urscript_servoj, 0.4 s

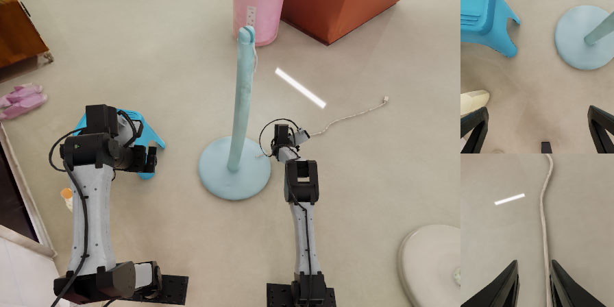R joints 5 163 123 -4 31 51, 661 -260 58, 66 -46 -59, -72 -60 -34, 31. L joints 12 77 99 -84 6 10, 277 272 434, 47 -1 -88, 0 -100 1, 98. Camera -101 -10 1056, 56 3 -83, 7 -100 1
servoj([0.0825, 2.8402, 2.1406, -0.0631, 0.5374, 0.8934]) # right
rq_move(175) # right
servoj([0.2093, 1.3519, 1.7248, -1.4649, 0.1080, 0.1805]) # left
rq_move(0) # left

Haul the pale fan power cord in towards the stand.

servoj([0.0666, 2.9777, 2.2975, -0.0727, 0.5241, 0.8793]) # right
rq_move(190) # right
